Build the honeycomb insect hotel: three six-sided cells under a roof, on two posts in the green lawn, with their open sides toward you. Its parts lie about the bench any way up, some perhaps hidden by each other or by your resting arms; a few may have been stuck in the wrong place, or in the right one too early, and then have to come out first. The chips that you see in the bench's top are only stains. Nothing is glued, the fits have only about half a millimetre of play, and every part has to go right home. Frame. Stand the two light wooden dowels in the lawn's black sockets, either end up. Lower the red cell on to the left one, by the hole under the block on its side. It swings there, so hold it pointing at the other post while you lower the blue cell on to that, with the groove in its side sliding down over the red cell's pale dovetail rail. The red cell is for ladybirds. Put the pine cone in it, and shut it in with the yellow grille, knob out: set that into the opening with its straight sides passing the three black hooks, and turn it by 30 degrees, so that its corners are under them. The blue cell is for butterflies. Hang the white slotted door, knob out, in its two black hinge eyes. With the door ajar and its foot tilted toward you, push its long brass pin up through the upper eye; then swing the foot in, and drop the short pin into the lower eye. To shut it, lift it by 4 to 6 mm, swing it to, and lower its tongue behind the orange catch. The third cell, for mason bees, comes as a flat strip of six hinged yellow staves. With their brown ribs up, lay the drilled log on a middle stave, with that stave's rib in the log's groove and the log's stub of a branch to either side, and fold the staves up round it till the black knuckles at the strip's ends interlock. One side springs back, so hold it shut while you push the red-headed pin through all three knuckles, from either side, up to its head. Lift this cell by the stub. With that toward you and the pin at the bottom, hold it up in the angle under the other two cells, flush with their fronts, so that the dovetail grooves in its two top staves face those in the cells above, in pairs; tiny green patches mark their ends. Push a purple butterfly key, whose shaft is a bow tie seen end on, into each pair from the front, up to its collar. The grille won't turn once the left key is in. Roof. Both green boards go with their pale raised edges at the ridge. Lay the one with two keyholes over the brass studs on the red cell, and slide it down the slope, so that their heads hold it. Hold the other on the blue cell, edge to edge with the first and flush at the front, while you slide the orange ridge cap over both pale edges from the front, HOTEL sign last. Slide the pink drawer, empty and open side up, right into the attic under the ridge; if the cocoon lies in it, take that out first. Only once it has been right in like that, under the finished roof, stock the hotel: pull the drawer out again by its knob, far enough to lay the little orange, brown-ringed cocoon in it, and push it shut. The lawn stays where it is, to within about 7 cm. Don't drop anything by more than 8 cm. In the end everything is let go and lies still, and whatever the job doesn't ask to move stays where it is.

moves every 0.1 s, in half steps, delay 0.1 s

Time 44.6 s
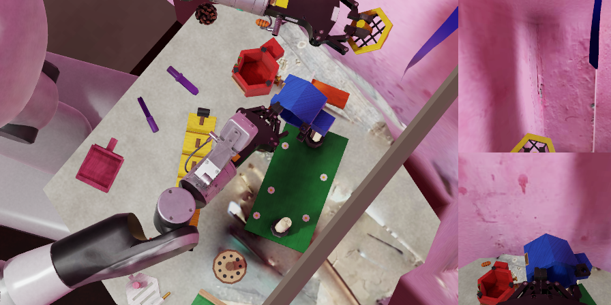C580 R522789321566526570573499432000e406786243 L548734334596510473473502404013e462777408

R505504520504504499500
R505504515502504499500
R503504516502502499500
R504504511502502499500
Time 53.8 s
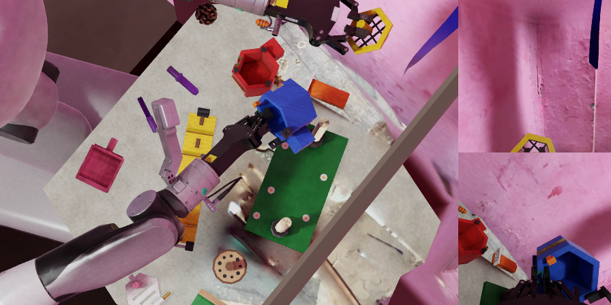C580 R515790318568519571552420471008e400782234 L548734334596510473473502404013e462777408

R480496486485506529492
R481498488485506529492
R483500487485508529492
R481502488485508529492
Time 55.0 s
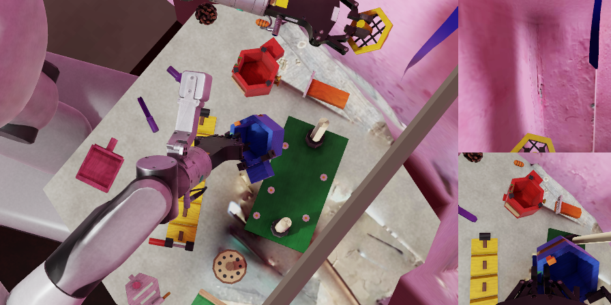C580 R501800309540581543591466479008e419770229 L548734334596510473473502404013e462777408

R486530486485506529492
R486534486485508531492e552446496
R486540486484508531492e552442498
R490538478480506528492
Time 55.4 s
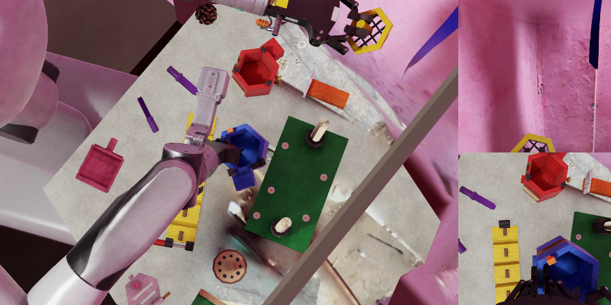C580 R497807306521592533596486476008e428762230 L548734334596510473473502404013e462777408

R495522491489502517492
R499522496494502508492
R494528496495502510492e515478501
R492530496493502511492e517474500
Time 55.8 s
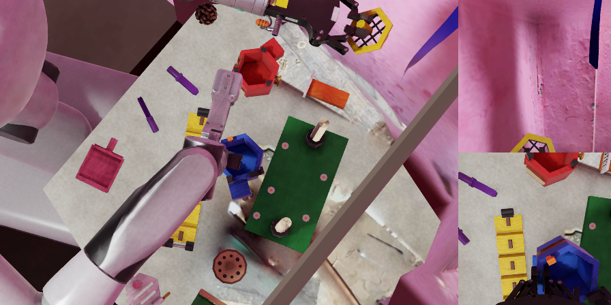C580 R495813304510596526597497475008e434757231 L548734334596510473473502404013e462777408

R503516490493502505492
R501514497
R500516500
R498518501e503488497
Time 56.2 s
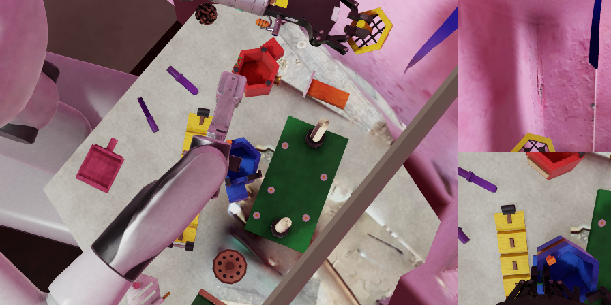C580 R495816303507597523596500473008e436754231 L548734334596510473473502404013e462777408

R498520501e504484494
R506516492
R502516495
R499512498
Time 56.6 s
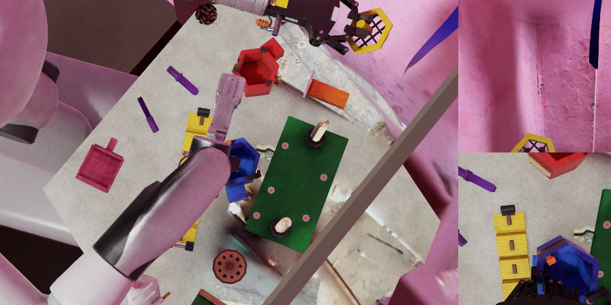C580 R495819304507597523596500474008e437753231 L548734334596510473473502404013e462777408

R497508499
R499504498e504492499
R500504500e504492499
R503502497
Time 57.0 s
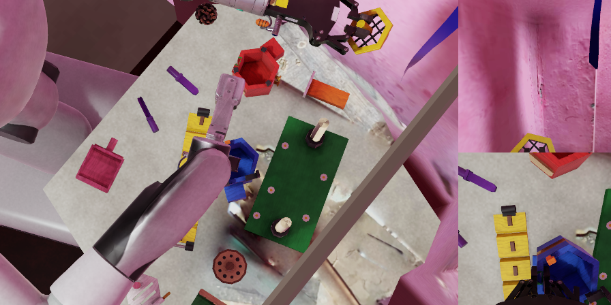C580 R494820304506597523596500474008e437753231 L548734334596510473473502404013e462777408

hold
hold
hold
R500506500
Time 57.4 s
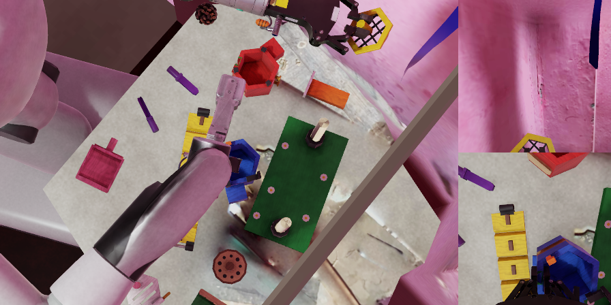C580 R495820303507597523596500474008e437752231 L548734334596510473473502404013e462777408

R502512499
R502514499
R498514501
R499512503
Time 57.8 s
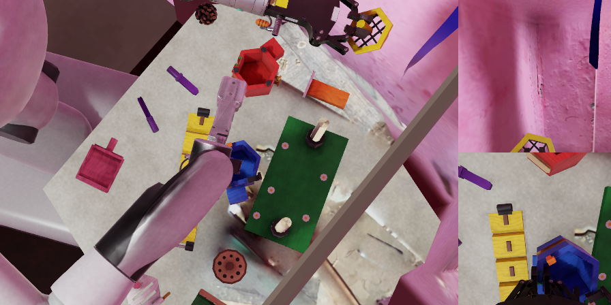C580 R495822303507597523596500473008e437753231 L548734334596510473473502404013e462777408

R499510503e505494502
R498506501e506492500
R500500500
hold
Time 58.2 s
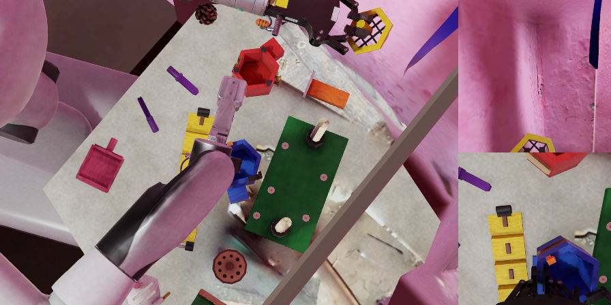C580 R495823304507597523596499474008e437752231 L548734334596510473473502404013e462777408

hold
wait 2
R500500500500500500518
R500500500500500500518
R500500500502500499515
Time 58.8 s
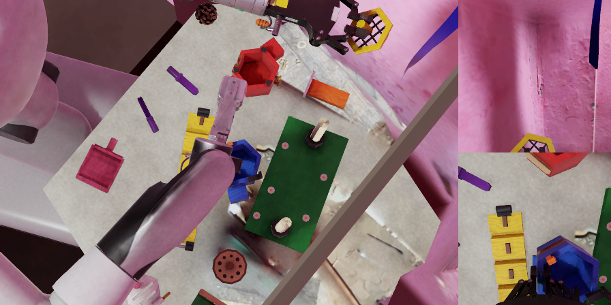C580 R495823304507597523596500474015e437752231 L548734334596510473473502404013e462777408

hold
hold
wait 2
R499480498502504499500
R501462496502508499500
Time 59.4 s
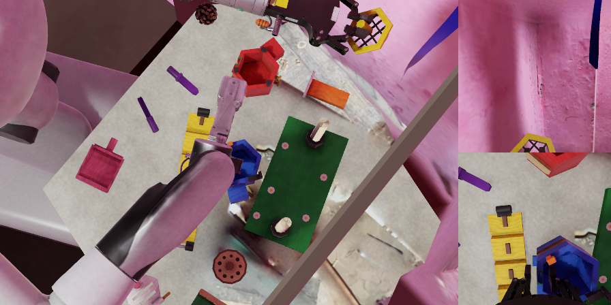C580 R495823304507597524596500473024e437752231 L548734334596510473473502404013e462777408

R510466499506516498500
R515476507509522497500
R514490514511526496500
R513496519513528495500
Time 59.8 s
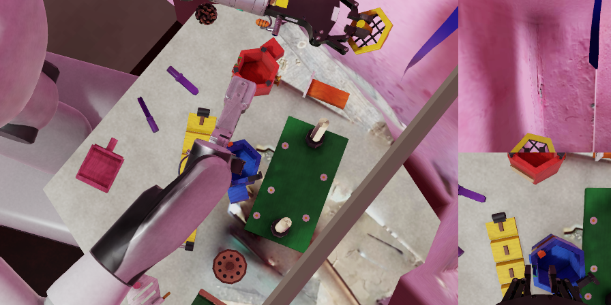C580 R498816304512596527592499461024e435753230 L548734334596510473473502404013e462777408

R513500519514530497500
R520496508509532497500e502476489
R522494509509530495500e499498496
R521494512509528495500
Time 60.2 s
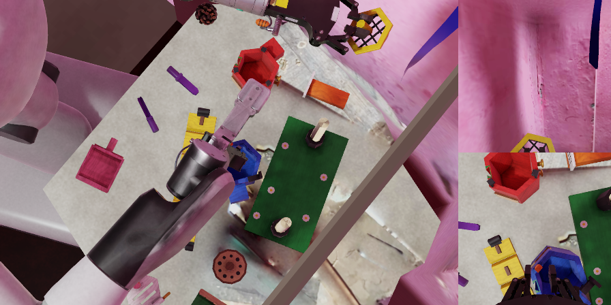C580 R501816308521592532581502442024e434753229 L548734334596510473473502404013e462777408

R515496518511528496500
R512498521514528497500
R512498523514528497500
R512498523514528497500e487534517
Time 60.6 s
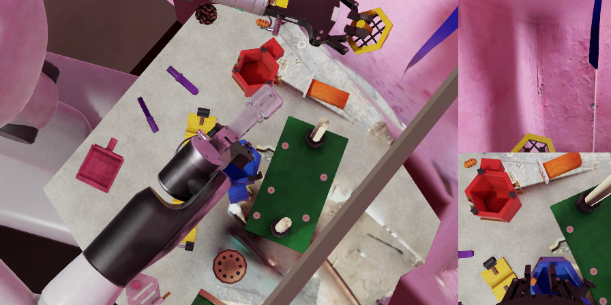C580 R505814311532589533567504426024e431760231 L548734334596510473473502404013e462777408

R511498526514528497500e493520511
R515498518511528496500
R512498523512528498500
R511498526512528498500e502514516
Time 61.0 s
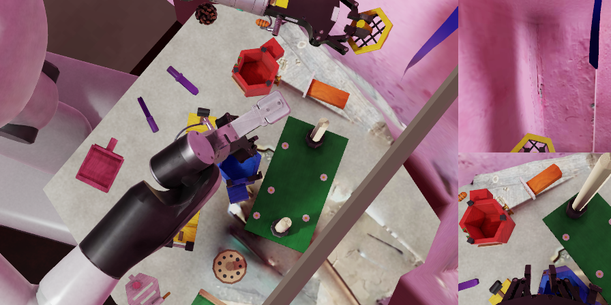C580 R509814314542584533549509413024e429767234 L548734334596510473473502404013e462777408

R508500540506528494500e511512526
R507504544497526492500
R495506563495520493500
R492510560494518494500
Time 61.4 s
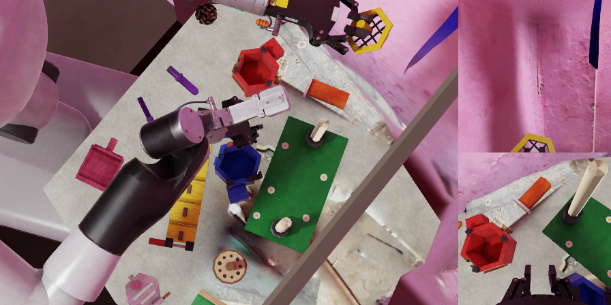C580 R512814321553581525530509405024e431771241 L548734334596510473473502404013e462777408

R492510554494514494500
R495506534497506497500
R495506527497506499505
R499506522497510497505
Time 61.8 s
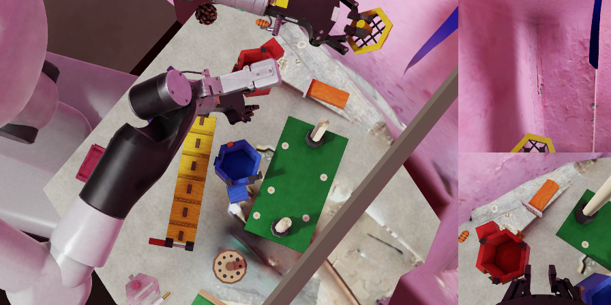C580 R511815329558580516521505402025e433775251 L548734334596510473473502404013e462777408

R496504529497506497500
R497504520497506497500
R498504518e514494516
R498506518497504499500e517490513
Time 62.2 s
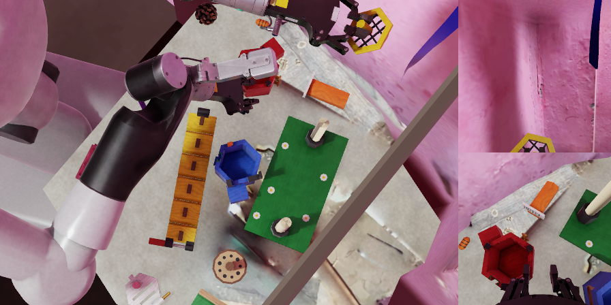C580 R510816334560579512516502401029e434776257 L548734334596510473473502404013e462777408

R503500514495506498500
R500498517497504497500
R500500513
R499502504
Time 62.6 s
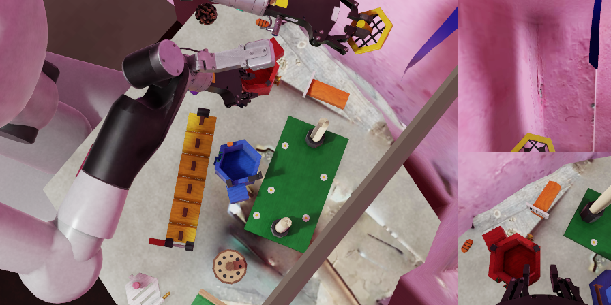C580 R510816336561579508513500401029e436775260 L548734334596510473473502404013e462777408

Re508492497
Re508492497
R504498499
hold
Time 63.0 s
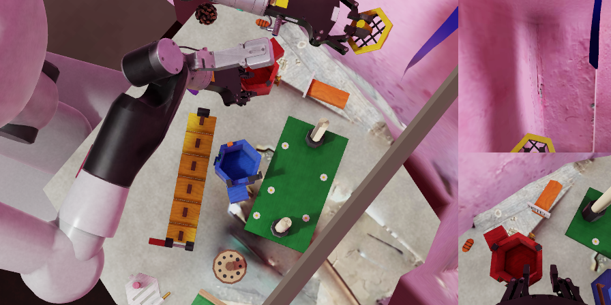C580 R510816337561579508513500401029e437775260 L548734334596510473473502404013e462777408

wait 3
R507510502
R513520502500502500500
R513520500
R509516501
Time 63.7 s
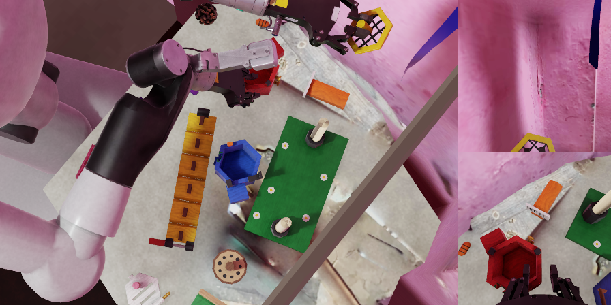C580 R512819337562578507512500401029e437775260 L548734334596510473473502404013e462777408

R504510501
R505508502e512486498
R508510504e514484497
R511510500
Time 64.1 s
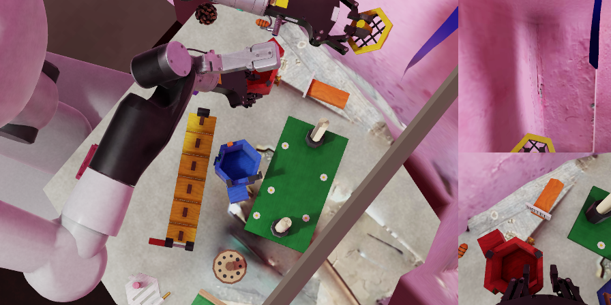C580 R513821337561579507512500401029e438774260 L548734334596510473473502404013e462777408

R509510501
R507506502
hold
hold
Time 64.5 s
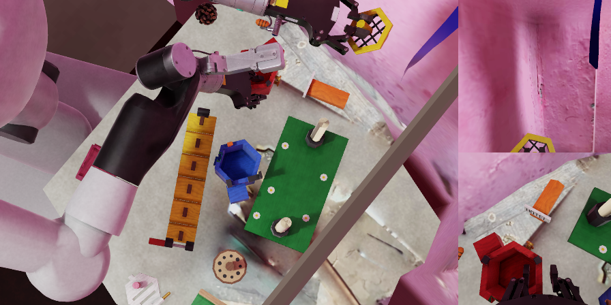C580 R515823337561579507512500401029e439773261 L548734334596510473473502404013e462777408

R500500500500500500470
R500500500500500500470
R500500500500500500482
R500500500500500500493
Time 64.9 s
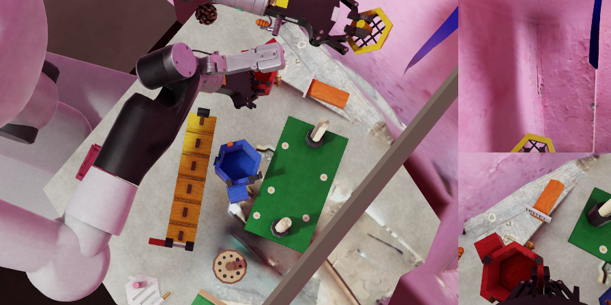C580 R515823337561579507512500401008e439773261 L548734334596510473473502404013e462777408

R500500500501500502492
R500500500501500502492
hold
hold
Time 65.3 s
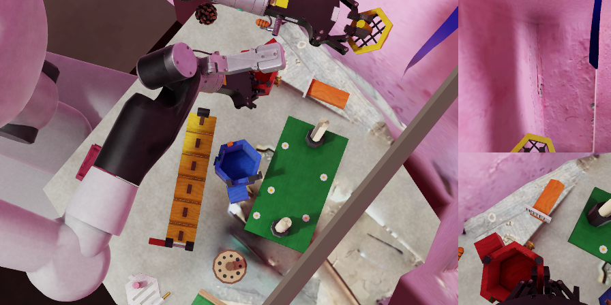C580 R515823337561579507512500401008e439772260 L548734334596510473473502404013e462777408

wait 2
R495470491
R491442480
R502422457497498491492
R508420438493498486492
R517424422487496481492
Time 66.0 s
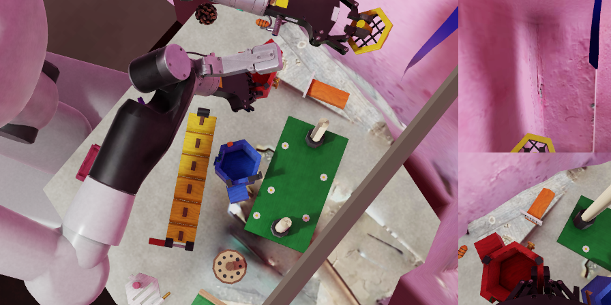C580 R514812332563577507513498401008e439770255 L548734334596510473473502404013e462777408

R525426417483494476492e500456428
R531428415480492473492e498452429
R532428416479492471492
R529432422479492471492
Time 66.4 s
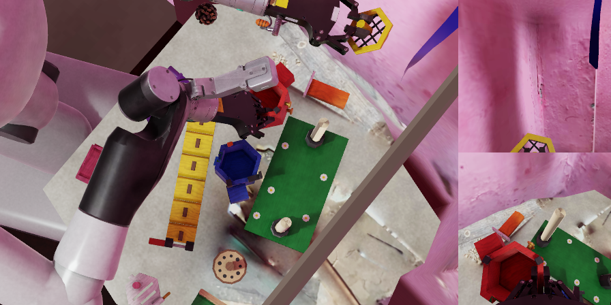C580 R518797316575566502517484403008e438763242 L548734334596510473473502404013e462777408

R527434427477492472492
R527436433477492470492
R525438440477490470492
R521446446477490472492
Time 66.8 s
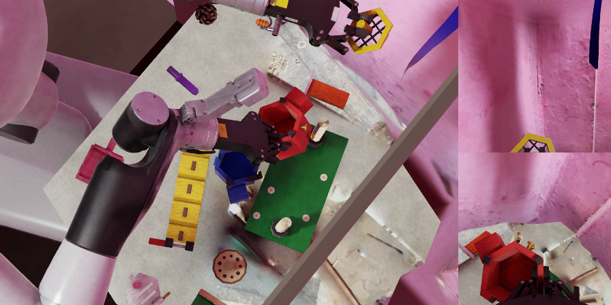C580 R524784302587549498518465408008e435755231 L548734334596510473473502404013e462777408

R522448450477492472492e473482465
R519454459477492472492e475488473
R515462465478492474492
R512466474478492474492
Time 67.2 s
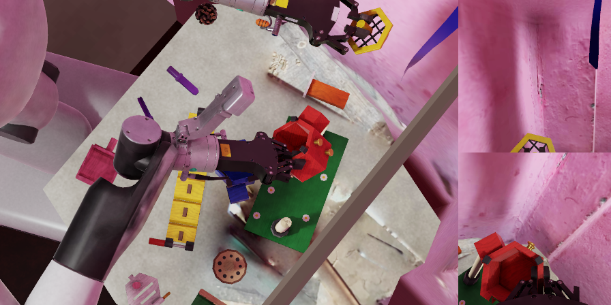C580 R529773293596529498515447417008e430751224 L548734334596510473473502404013e462777408

R513464478479492471492
R511474488479492471492
R509480488477492472492
R506488500478490474492
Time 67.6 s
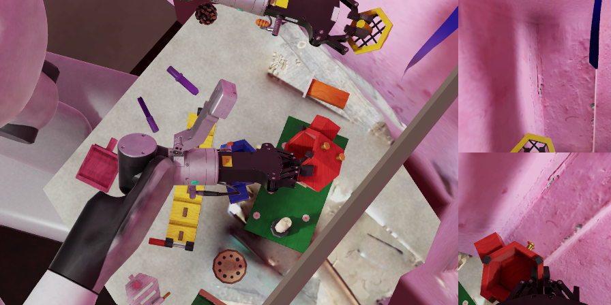C580 R531766291600508502507432427008e428747220 L548734334596510473473502404013e462777408

R506492504478492474492
R503500514478492474492e503514508
R500504519477490472492e504518511
R497520527478490474492
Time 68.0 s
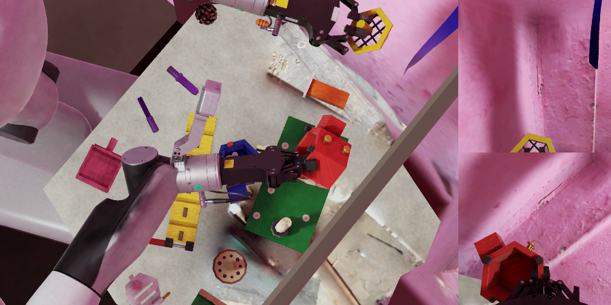C580 R533763292599488509496420439008e429747221 L548734334596510473473502404013e462777408

R496524529478492474492
R494528530484492480492
R495528523489494487492
R496524518492496488492e500530517
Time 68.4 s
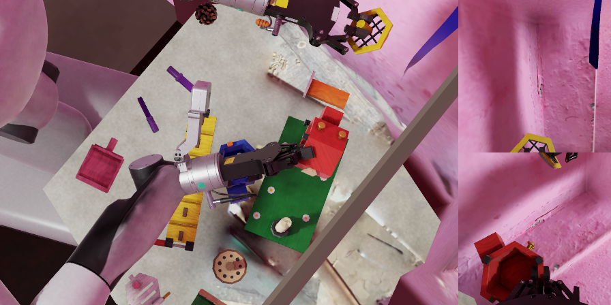C580 R532768298595474518485414450008e431751225 L548734334596510473473502404013e462777408

R498514511495498493492e493528509
R497518503
R498514501
R498514501
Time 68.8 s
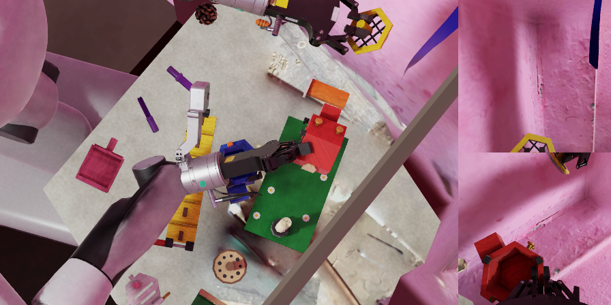C580 R532771300594471520483414453008e431755227 L548734334596510473473502404013e462777408

R497514503499500498492
R497516503
R497516503499498498492e489524506
R497508503e488520502
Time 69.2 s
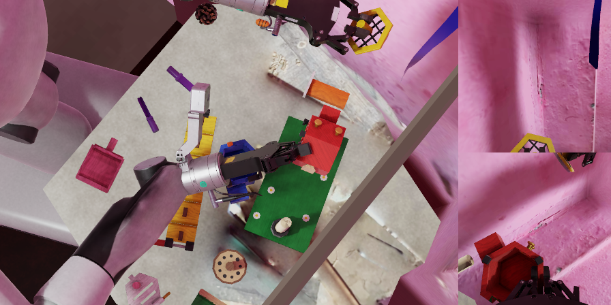C580 R532774300593470520482413453008e431756228 L548734334596510473473502404013e462777408

R499506496
hold
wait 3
R497506499499500498492
R497512497497502497492
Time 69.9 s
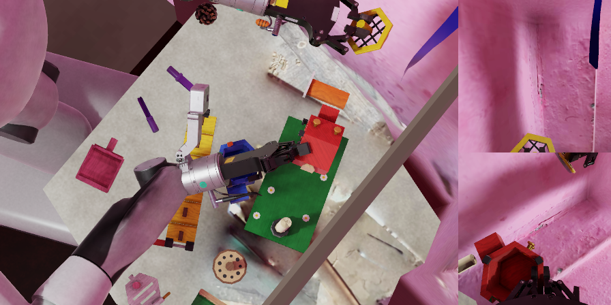C580 R531775300593469520482413453008e430758228 L548734334596510473473502404013e462777408

R497512497
R496508501
R498504501499500498492e490514501
R499508503e489518504
